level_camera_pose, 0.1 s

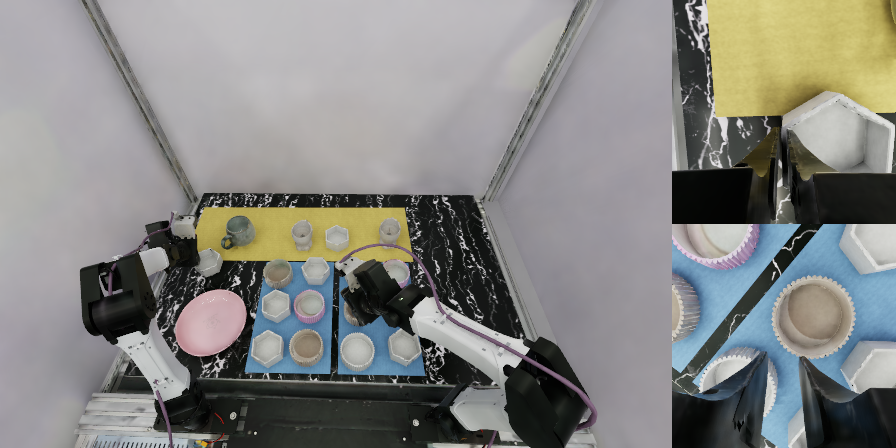R 44 772 361, -40 78 47, 76 0 65, 24. L -483 848 583, 2 72 69, 100 2 -4, 4. Camera 885, -2 76 65, 100 2 0
R511693340460578547576500565024 L379712396502572569600502496004

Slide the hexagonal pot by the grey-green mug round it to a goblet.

L380713394502573568600502496000
